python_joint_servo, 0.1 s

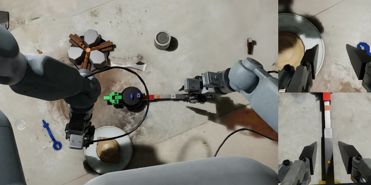R joints -57 48 -10 79 -7 -6 -51, 324 -167 49, 5 52 -85, 99 -10 0, 36. L joints -19 -77 126 -89 13 -28 34, 189 214 92, -45 22 -87, 25 96 11, 43. Camera 117 19 1204, 20 -3 -98, -14 -99 0
right.servo_j([-0.990, 0.839, -0.174, 1.384, -0.121, -0.098, -0.884])
right.gripper.move(0.036)
left.servo_j([-0.336, -1.336, 2.205, -1.560, 0.234, -0.493, 0.600])
left.gripper.move(0.043)

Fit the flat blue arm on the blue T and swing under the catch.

right.gripper.move(0.034)
left.servo_j([-0.316, -1.330, 2.184, -1.591, 0.362, -0.537, 0.656])
left.gripper.move(0.044)
